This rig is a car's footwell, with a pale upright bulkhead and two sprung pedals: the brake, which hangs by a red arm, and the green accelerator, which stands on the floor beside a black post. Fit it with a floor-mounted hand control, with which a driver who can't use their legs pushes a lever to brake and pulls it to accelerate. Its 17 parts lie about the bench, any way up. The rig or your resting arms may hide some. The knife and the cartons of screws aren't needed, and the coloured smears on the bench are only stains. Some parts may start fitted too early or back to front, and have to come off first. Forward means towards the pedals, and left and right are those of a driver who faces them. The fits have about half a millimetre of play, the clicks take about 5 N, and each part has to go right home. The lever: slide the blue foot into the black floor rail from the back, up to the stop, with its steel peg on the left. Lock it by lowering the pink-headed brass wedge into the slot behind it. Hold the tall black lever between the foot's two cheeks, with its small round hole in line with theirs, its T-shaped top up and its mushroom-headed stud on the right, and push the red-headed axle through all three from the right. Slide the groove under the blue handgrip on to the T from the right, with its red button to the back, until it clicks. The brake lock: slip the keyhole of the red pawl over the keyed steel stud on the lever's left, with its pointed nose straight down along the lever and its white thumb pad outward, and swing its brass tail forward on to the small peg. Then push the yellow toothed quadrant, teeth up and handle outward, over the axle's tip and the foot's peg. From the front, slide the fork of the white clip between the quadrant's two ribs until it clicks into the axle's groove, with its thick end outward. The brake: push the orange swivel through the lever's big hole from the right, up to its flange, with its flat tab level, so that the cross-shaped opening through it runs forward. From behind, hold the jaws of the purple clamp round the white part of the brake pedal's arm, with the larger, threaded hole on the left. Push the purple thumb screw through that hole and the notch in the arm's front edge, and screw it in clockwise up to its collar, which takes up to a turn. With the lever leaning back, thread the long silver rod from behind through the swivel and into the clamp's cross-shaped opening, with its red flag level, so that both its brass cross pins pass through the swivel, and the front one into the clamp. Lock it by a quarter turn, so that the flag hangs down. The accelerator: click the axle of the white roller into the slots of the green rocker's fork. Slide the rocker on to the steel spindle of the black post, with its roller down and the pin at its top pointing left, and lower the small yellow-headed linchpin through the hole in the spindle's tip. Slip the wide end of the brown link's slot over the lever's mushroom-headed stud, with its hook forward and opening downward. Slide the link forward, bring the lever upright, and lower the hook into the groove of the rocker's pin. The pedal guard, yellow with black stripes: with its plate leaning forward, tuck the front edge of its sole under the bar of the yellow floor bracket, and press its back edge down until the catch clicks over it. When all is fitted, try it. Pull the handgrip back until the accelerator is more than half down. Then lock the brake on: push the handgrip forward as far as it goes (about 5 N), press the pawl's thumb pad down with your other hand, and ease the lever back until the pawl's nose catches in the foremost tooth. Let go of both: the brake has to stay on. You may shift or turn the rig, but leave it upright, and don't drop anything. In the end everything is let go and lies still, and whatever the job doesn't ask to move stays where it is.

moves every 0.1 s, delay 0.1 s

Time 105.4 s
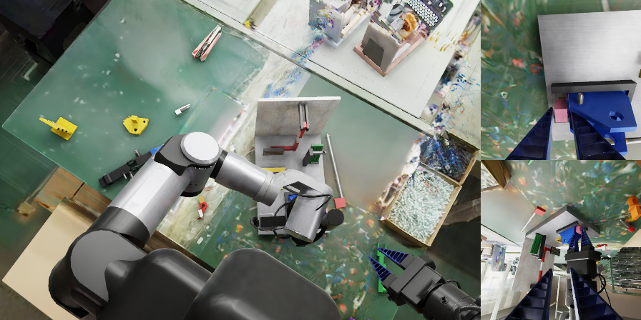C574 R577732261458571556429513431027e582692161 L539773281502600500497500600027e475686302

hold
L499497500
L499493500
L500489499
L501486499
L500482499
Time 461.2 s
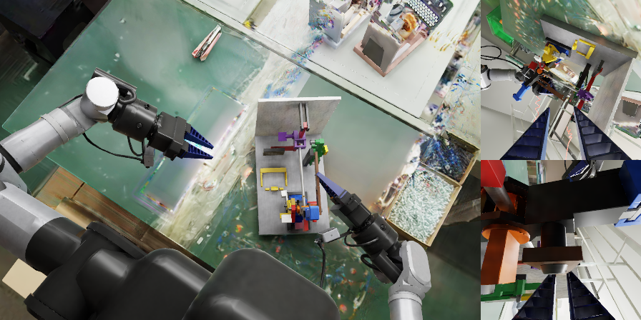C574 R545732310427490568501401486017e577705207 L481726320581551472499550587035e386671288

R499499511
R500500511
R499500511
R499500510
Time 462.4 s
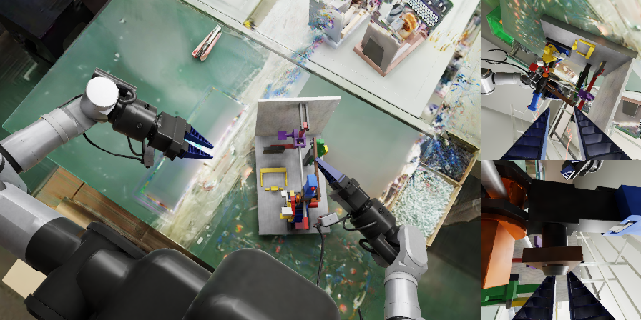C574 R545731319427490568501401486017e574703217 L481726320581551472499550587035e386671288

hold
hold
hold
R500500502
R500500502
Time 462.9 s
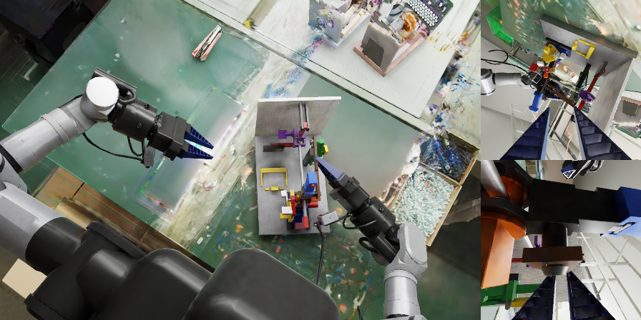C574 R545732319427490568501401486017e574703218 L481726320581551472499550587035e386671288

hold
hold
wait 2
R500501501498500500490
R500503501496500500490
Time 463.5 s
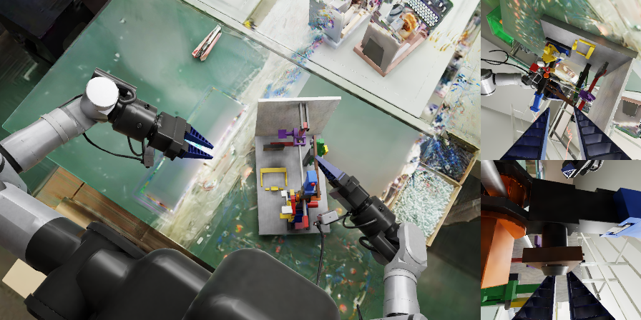C574 R545732320427491568501401488017e574703218 L481726320581551472499550587035e386671288

R500503500496500500490
R500503499496500500490
R500504500496500500490
R500504500497500500490
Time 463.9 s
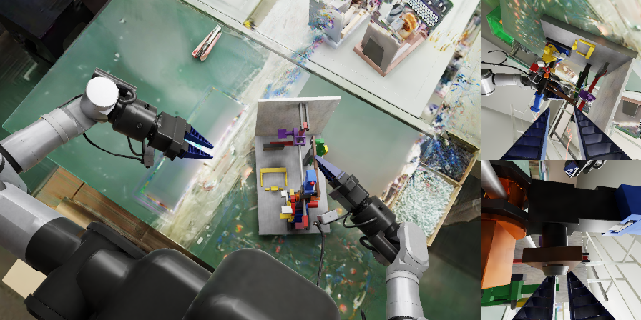C574 R545733320427495568501400493017e575702217 L481726320581551472499550587035e386671288

R500504500497500500490
R500505500496500499490
R500505499496500499490
R500505499496500500490
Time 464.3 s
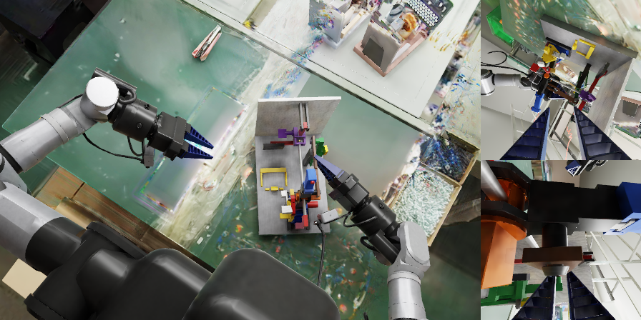C574 R545734320427498569501400498017e576702216 L481726320581551472499550587035e386671288

R500504499
R500503499
R500502499
R500502499
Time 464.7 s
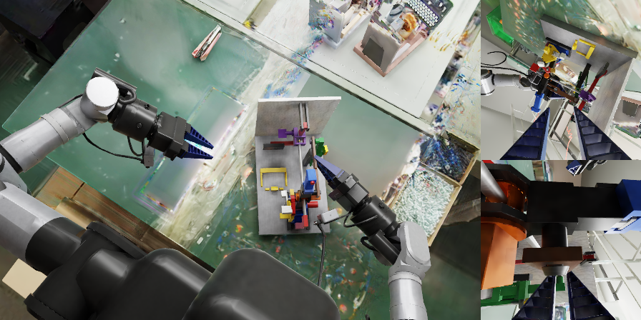C574 R545735320427499569502400500017e577702215 L481726320581551472499550587035e386671288

R500502499
R501502499
R501502499
R500502499
hold
R501502499
R501502499
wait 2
R500502497
R501501495
R501501494
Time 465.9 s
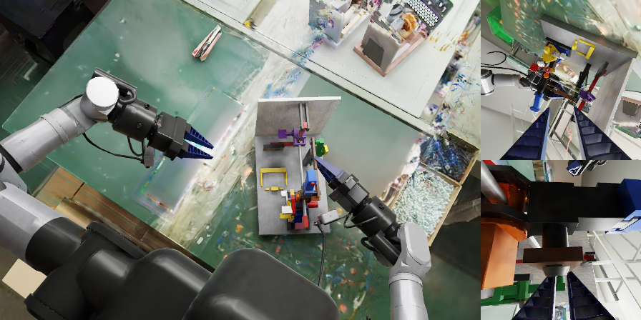C574 R545735319427499568501400500017e577702214 L481726320581551472499550587035e386671288

R501500494
R501501495
R501501496
R501501498
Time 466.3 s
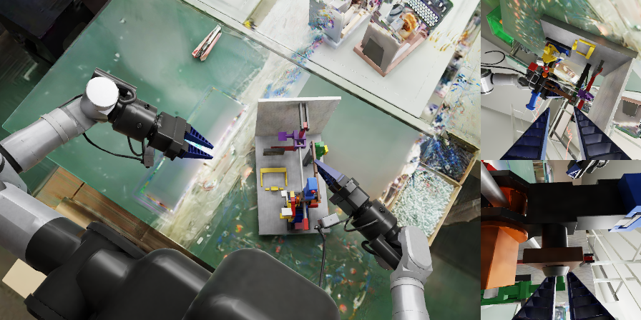C574 R545735317427499568501400500017e578702212 L481726320581551472499550587035e386671288

hold
hold
hold
R500501499
R500500499
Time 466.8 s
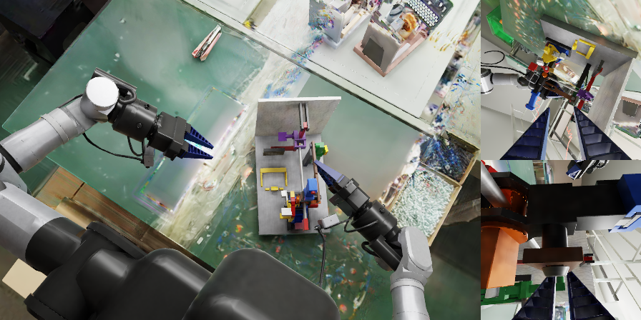C574 R545735317427499568501400500017e579702211 L481726320581551472499550587035e386671288

R500500499500500500521
R500500500500500500521
R500500500500500500516
hold
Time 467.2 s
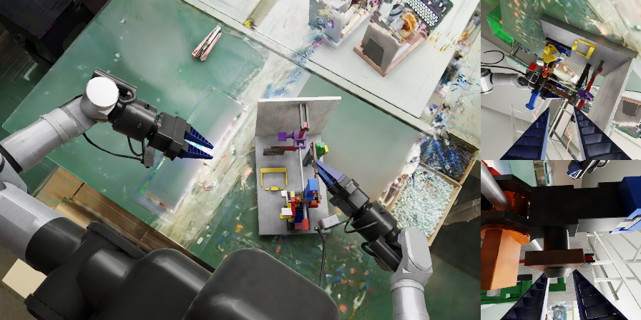C574 R545735317427499569501400500036e579702211 L481726320581551472499550587035e386671288

hold
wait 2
R502499498
R505499495
R509500492
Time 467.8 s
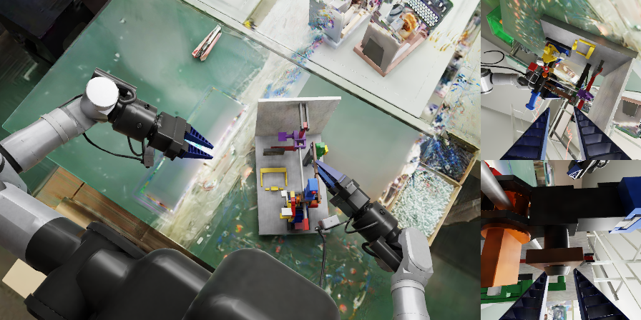C574 R546735316427500569501400501036e579702210 L481726320581551472499550587035e386671288

R510499491
R514499489
R517499487
R518494485499498496500 L490504502502502505500
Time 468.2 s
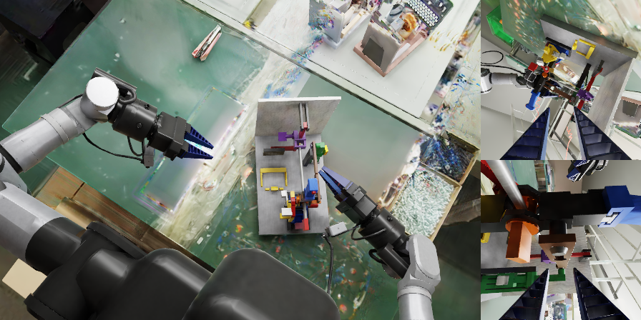C574 R551735311427500568501400501036e583699206 L481726320581551472499550587035e386669289

R517490484498496491500 L480508504505503510500
R521482476497493485500 L467514508509505517500
R525477469496491482500 L457518509511508521500
R530473466495490480500 L453518510512508523500
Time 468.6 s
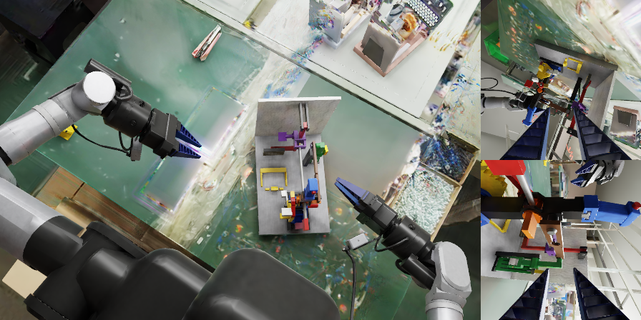C574 R561729301423518561481402506036e592688199 L468732323565571474496538592035e385660290

R529473465495489479500 L451519509512508524500
R529473466495489479500 L451519509512509524496
R529475467495490480500 L451519510512509524500
R524479472496492483500 L451519509512508524500
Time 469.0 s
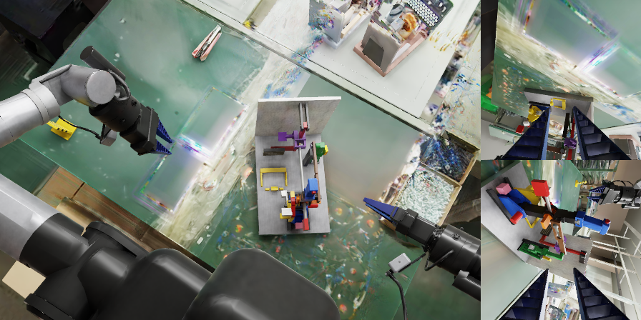C574 R574719285425547547452413510036e601669191 L447740328532593484498517598032e387645293

R519483478497493486500 L451518508512508524500
R513488483497494490500 L451519507511509525500
R511489488498496492500 L452519507511509524500e498507499
R507492491499497494500 L457517508512509522500e495514498
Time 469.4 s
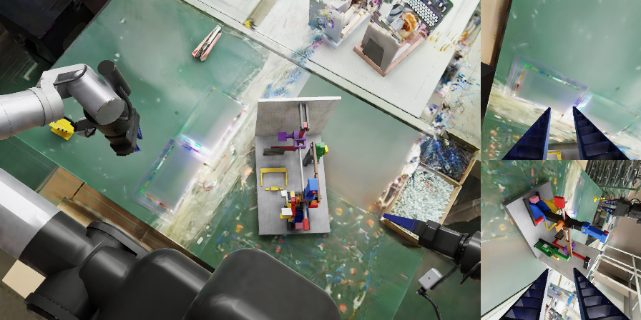C574 R580714278431561539437423509036e603658188 L425748333495600501507499600032e389640294

R506493493499498496500 L455517507511509523500
R503496496 L456518507511508523500
L456518508512508522500
L456519508511509522500
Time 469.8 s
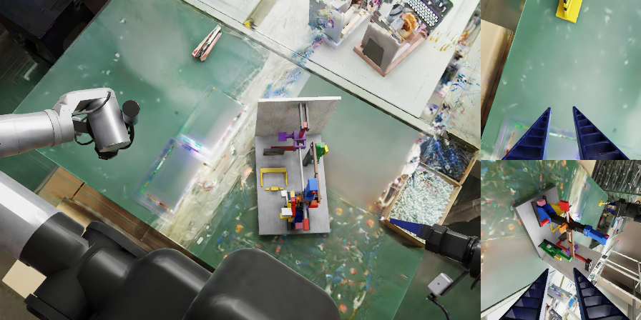C574 R582712276432564537435425509036e604656187 L405754339462590523523484596032e386651292

L455519506511508523500
L455519507511507523500
L455519506510507523500
L461516506509506519500
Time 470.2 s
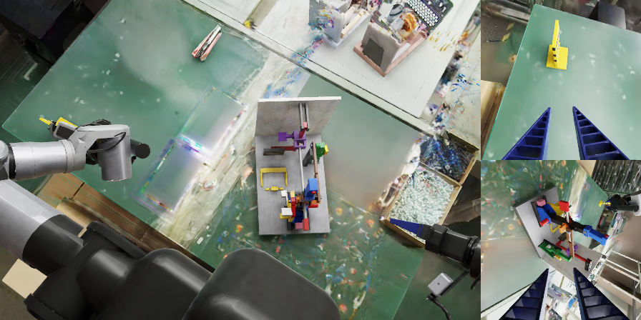C574 R582712276432564537435425509036e604656187 L385761343439566544541479589032e385667289

L467515505507505515500
L475511506505503511500e502524489
L481510505503502507500e502519491
L485507504502501504500
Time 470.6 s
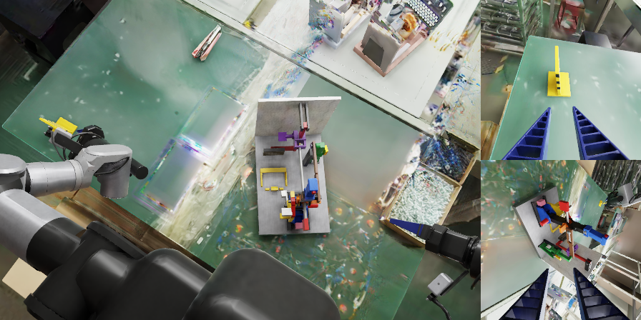C574 R582712276432564537435425509036e604656187 L374766346432551553549478584032e386677285

L488506503501501503500
L495504502
L499502500
L502501500
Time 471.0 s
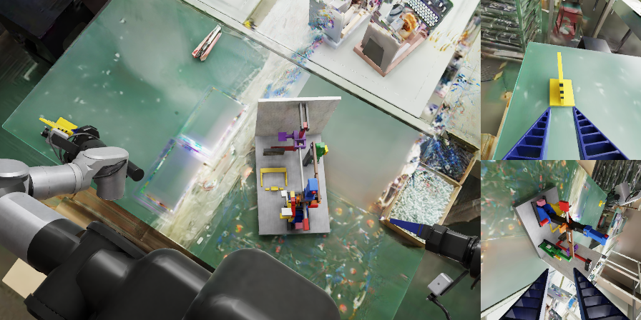C574 R582712276432564537435425509036e604656187 L371767347431549554550479584032e387680284

L502501500
L501501500
L501501500
L502501500
L502501501
hold
L502501500
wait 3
L494507505500499500500
L488511510500498499500
L490507508
L492506507
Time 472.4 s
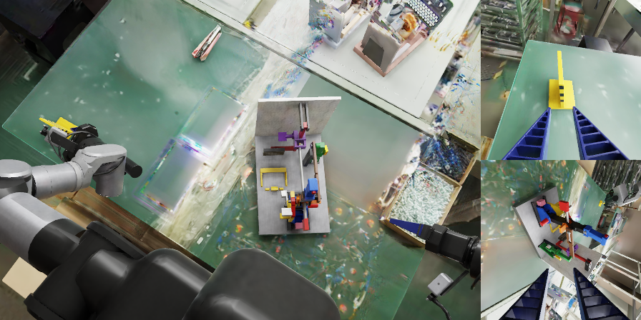C574 R582712276432564537435425509036e604656187 L368770350431549553549479584032e388681284

L492508507
L491506507
L495503504
L497503504
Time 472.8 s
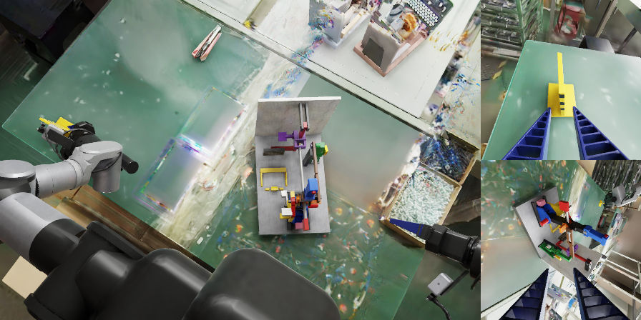C574 R582712276432564537435425509036e604656187 L365772352431549552549478585032e388683284

L496504504
L495503504
L496503503
L499502502
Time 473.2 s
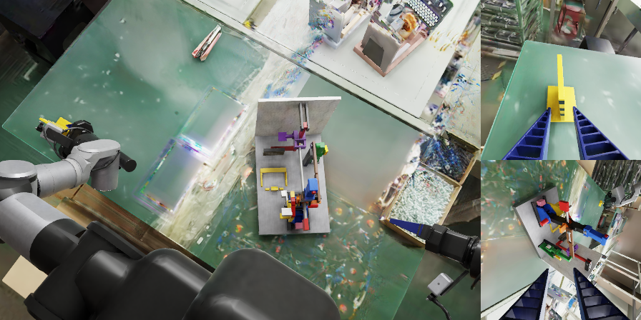C574 R582712276432564537435425509036e604656187 L364773353431549553549478585032e389683284

L499502502
L498503503
L497503503
L497502502
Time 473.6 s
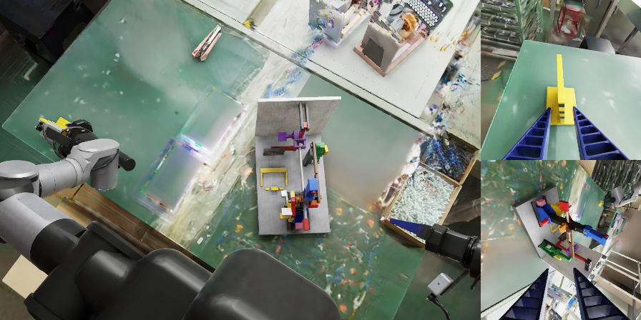C574 R582712276432564537435425509036e604656187 L363774354431549552549478585032e389684285

L499501501500499500468
L500500501500499500468
L501500501500500500482
L500500500500500500495
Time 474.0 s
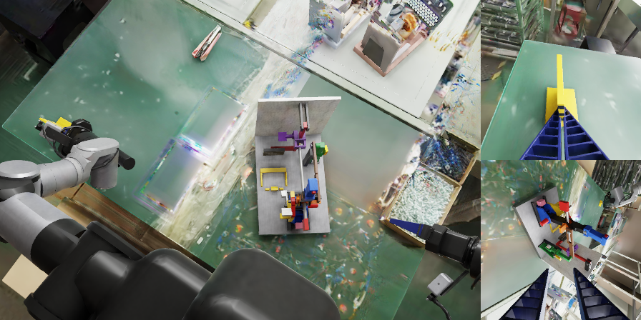C574 R582712276432564537435425509036e604656187 L362775354430549552548478585006e389684285

L500500500500500500495
L500500500500500500495
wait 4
L500488500
L501477500
L502475501500501500495
L505481500500502499495
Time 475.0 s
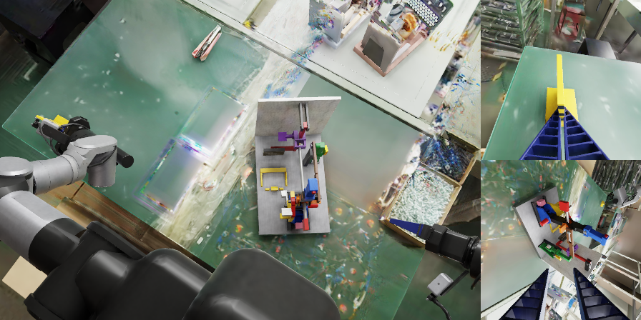C574 R582712276432564537435425509036e604656187 L363768355431550552549478585006e387679285

L507487500500503498495
L509491500500503498495
L528491502499510494495
L546488505498516491495
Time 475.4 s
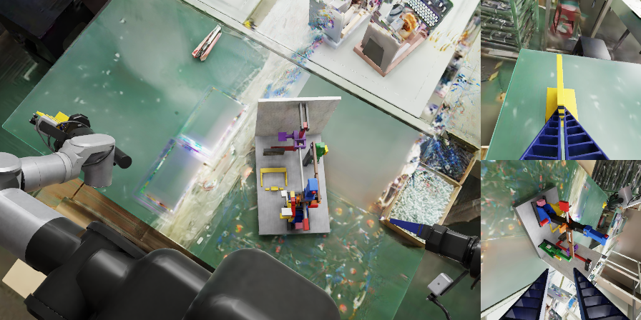C574 R582712276432564537435425509036e604656187 L369763355437553557554476581006e385672286

L556488506498519491495
L560490506499520491495e495482498
L560491505499520491495e496485497
L559490504498519491495
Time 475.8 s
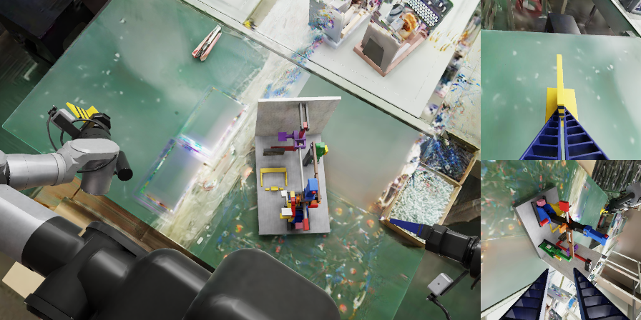C574 R582712276432564537435425509036e604656187 L394759357464561570571470563006e383663286

L559489503499519492495
L559489502500520493495
L559490499499520494495
L559489498500519494495
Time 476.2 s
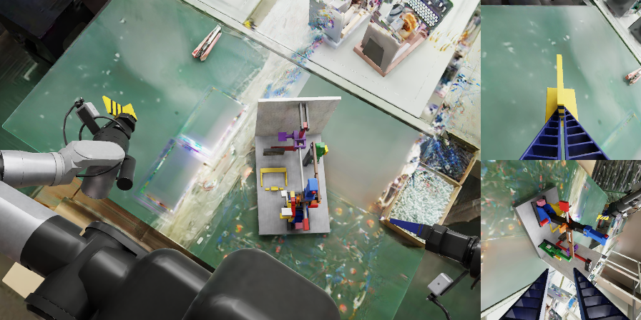C574 R582712276432564537435425509036e604656187 L418755357491565576583463542006e383658287

L561488497500519494495e499501498
L561488496500520494495e499504498
L559489493501520493495
L558490491501520494495
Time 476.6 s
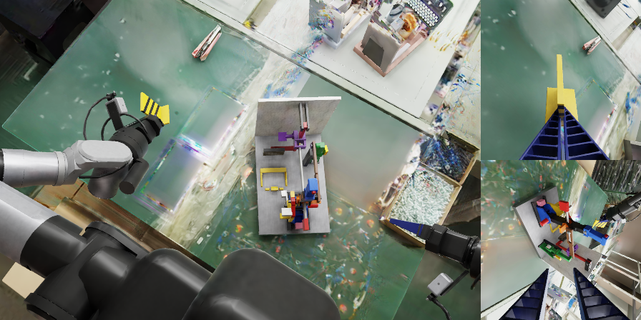C574 R582712276432564537435425509036e604656187 L443750355519564574588455516006e383659288

L559490489501520495495
L560490489501521495495
L559491486501522494495
L558491484502522494495e504516502
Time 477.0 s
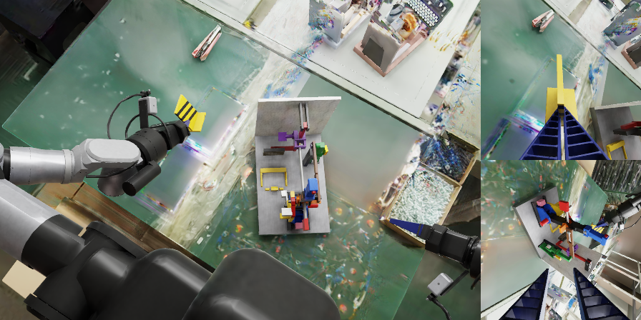C574 R582712276432564537435425509036e604656187 L468746349547561565585448488006e385662290

L556493482503523495495e506519503
L557493481503524495495
L555496477503525495495
L554498474503527495495
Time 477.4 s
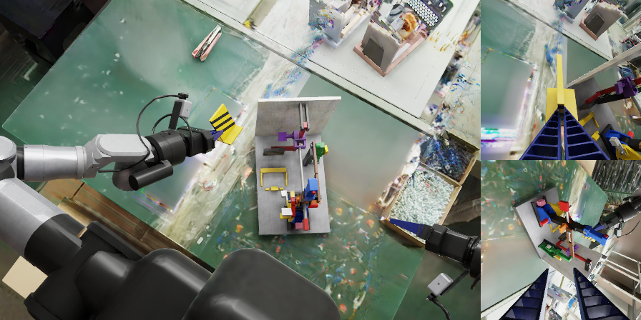C574 R582712276432564537435425509036e604656187 L492744339571554545570444457006e389668293

L549502473503528496495
L545504473504528496495
L538509473504528495495e526512520
L533512473504528496495
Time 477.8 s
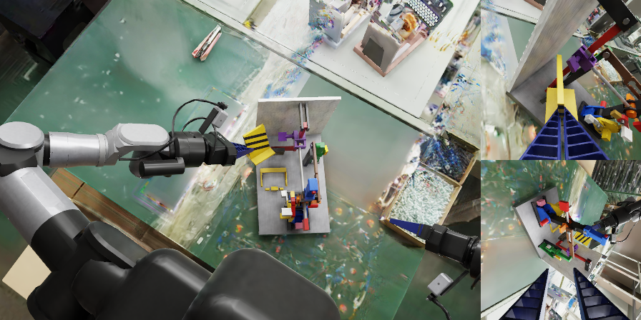C574 R582712276432564537435425509036e604656187 L511745326588547513541443429006e399673301

L524517476504527497495
L519521478505527497495
L511526488503520497495
L506528495501515498495
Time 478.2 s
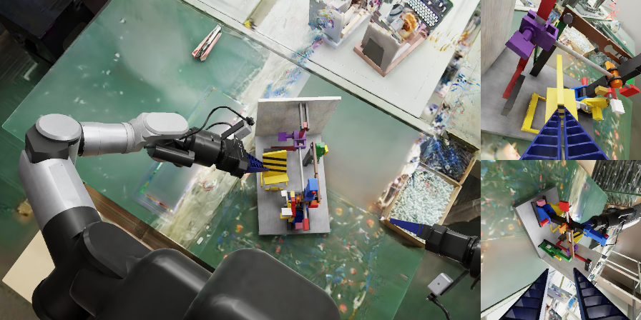C574 R582712276432564537435425509036e604656187 L520753316589541482509445417006e411680307

L501527501498507500495e525517503
L501522504496501500495
L499517504497500500495
L499514503497500500495
